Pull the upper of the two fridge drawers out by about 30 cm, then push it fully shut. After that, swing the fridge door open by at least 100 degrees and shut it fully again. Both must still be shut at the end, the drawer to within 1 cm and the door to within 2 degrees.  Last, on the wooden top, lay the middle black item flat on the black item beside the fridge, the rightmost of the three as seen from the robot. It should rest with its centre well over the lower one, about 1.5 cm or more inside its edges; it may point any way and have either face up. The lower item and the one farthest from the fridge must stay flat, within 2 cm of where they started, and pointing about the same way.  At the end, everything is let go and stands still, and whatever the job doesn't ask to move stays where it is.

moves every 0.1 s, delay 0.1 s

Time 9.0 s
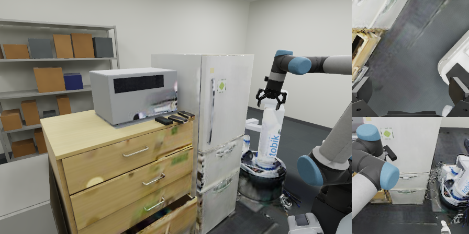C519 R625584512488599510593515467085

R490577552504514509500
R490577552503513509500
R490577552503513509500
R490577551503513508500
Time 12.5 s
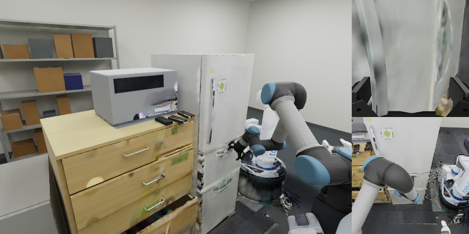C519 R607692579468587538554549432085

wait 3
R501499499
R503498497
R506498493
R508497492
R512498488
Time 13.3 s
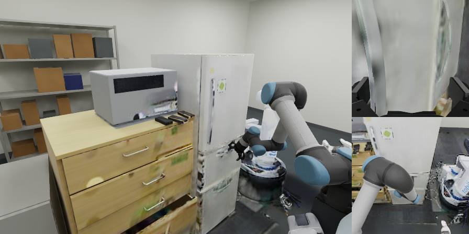C519 R609692577468587538555550432085

R514498485
R522498476
R526498470
R533498462
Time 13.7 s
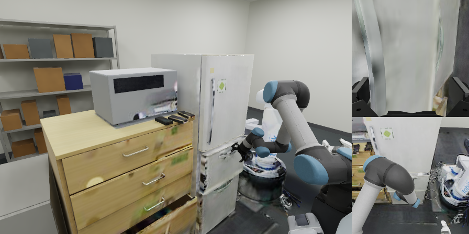C519 R615691569468587538555550433085

R536498459
R539498455
R539498455
R539498456
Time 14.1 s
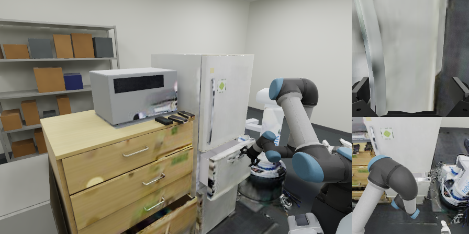C519 R627691554468587538555550433085

R538498456
R538498456
R539498456
R538499456
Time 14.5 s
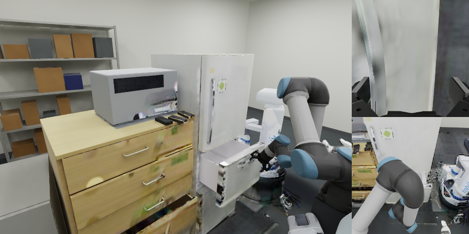C519 R640691538468587538555550433085

R537500457
R532500462
R528500468
R519500478
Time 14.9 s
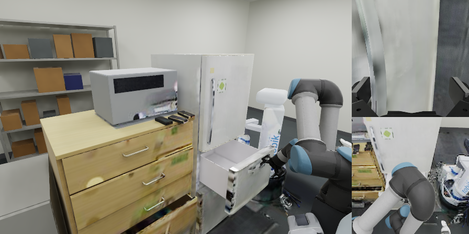C519 R652691524468587538555550433085

R514500484
R507500492
R504500496
hold
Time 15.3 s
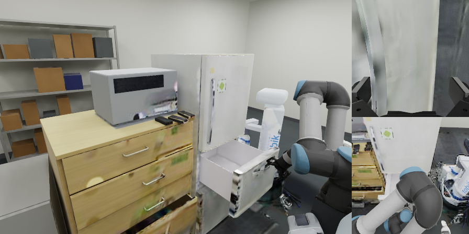C519 R655691520468587538555550433085

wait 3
R497501504
R493501509
R492501511
R493499509
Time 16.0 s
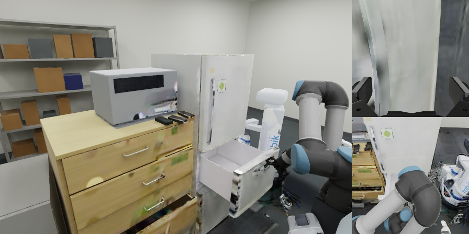C519 R653691522468587538554550432085

R494499509
R493498510
R490498515
R487497517
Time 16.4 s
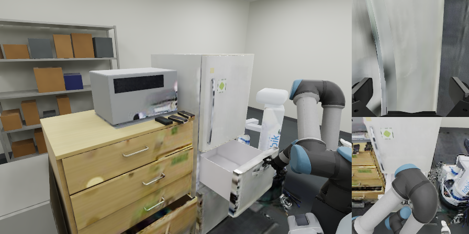C519 R651692525468587538554549432085

R482497524
R478497528
R472498536
R469498539
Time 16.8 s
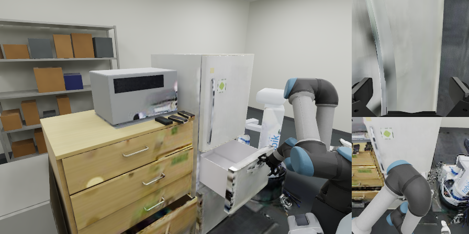C519 R644692534468587538554549432085

R467497542
R467497541
R467497542
R467497542
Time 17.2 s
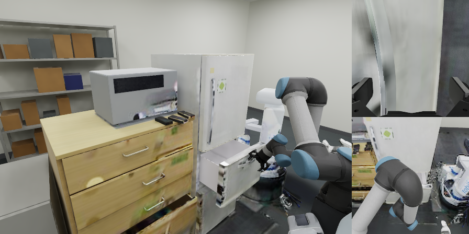C519 R632692548468587538554549432085

R467497542
R467497542
R467497542
R467498542
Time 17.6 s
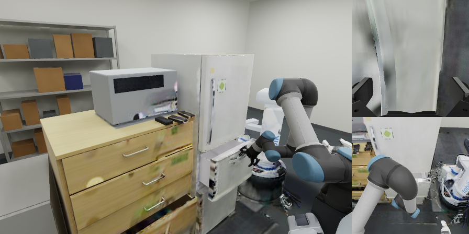C519 R621692562468587538555549432085

R468498540
R470498538
R475498532
R478498527
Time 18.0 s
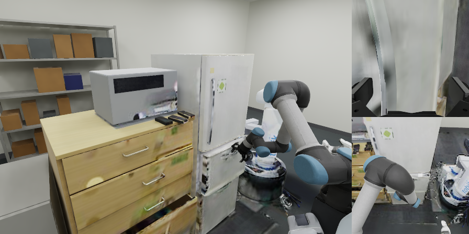C519 R611692575468587538555549432085

R484498519
R488498515
R493498508
R496499504
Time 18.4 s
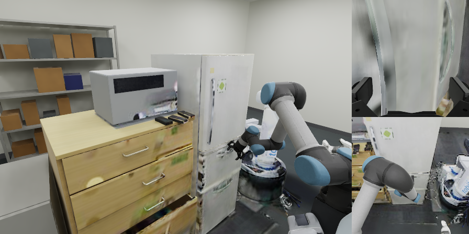C519 R606691581468587538555549432085

R498499501
R498499501
R498499501
R498499501
R499499501
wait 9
R504493495
R508487490
R517472480
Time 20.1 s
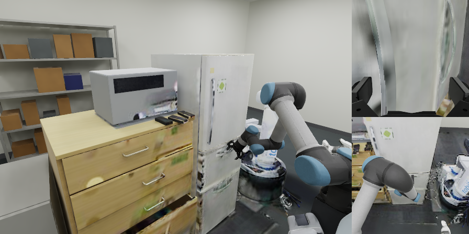C519 R607689579468587538555550433085

R523462474
R518448471504497497500
R509442473507493495500
R494434476512487492500
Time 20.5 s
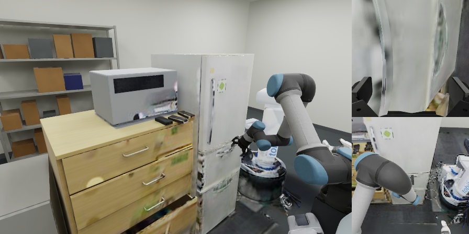C519 R611674570469586541559551437085

R485430477515484491500
R478428478517482490500
R478428478517482489500
R478429479517482489500
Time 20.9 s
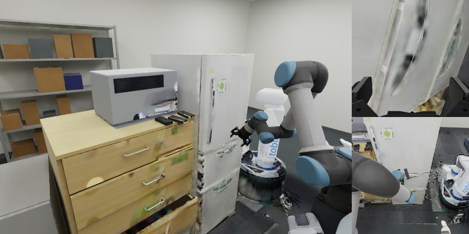C519 R604648562468580550575554462085

R477429478517482489500
R477430478517481489500
R477429478517481489500
R477430478517481489500
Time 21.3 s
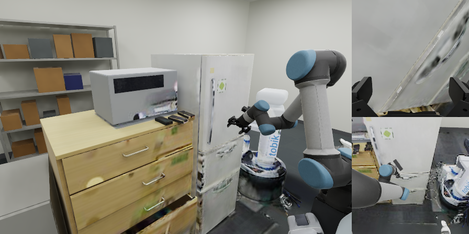C519 R595622555465572559588548494085

R477430478517482490500
R477431477517482489500
R477431477517482489500
R477430478517482489500
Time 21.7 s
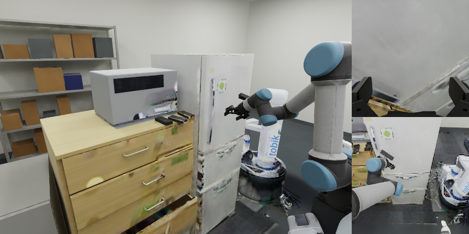C519 R586597548459564565591534524085

R477429479517482489500
R477430479517482489500
R477431479516482489500
R480440481514484491500
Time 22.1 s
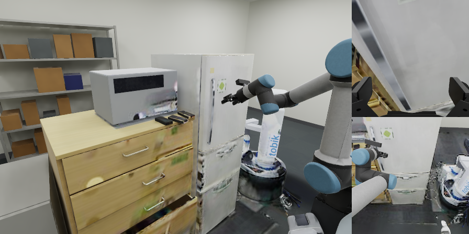C519 R577572540451555568585514550085

R483448484512486492500
R489465489509491495500
R493475492506494496500
R498490496502498498500
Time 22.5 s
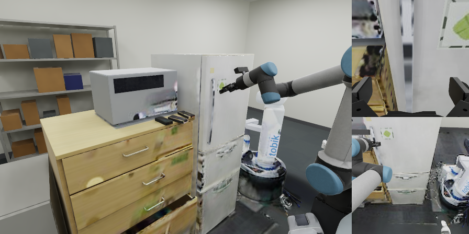C519 R571556536446550567578501562085

R500495498
hold
R502500500
R502501500
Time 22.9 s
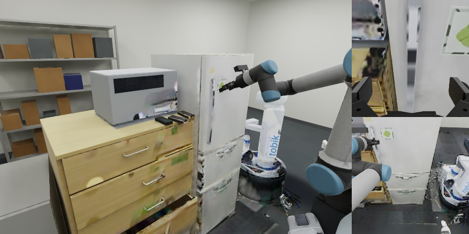C519 R571555535445550567577500563085

R502501500
R502501500
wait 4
R499504503500505500500
R497506506499509500500
R492513512497520499500
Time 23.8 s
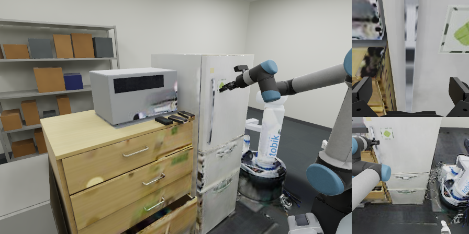C519 R571556536449551570581500559085

R489517516496527499500
R485522519495535498500
R485524521495537499500
R486523521495536499500
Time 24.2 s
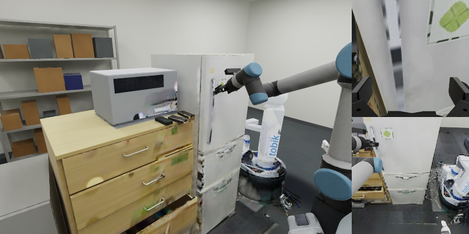C519 R567563542480556581597501524085

R489522520496533499500
R496514517497523499500
R502508516499514499500
R504503509500505500500
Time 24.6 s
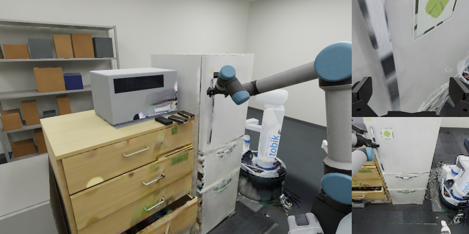C519 R566568549507559581600500491085

R501502505
R499502501
R499502501
R499502501
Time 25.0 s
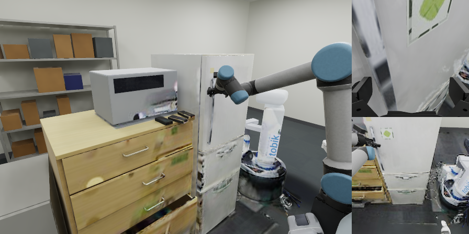C519 R566568550508558581599500490085

R499502501
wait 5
R502500501
R504500503
R507500500500499500500
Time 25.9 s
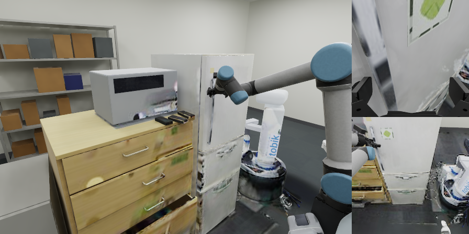C519 R567568550508559581599500490085

R508499495500498500500
R513499489500496500500
R516498486500495500500
R524498480500493500500
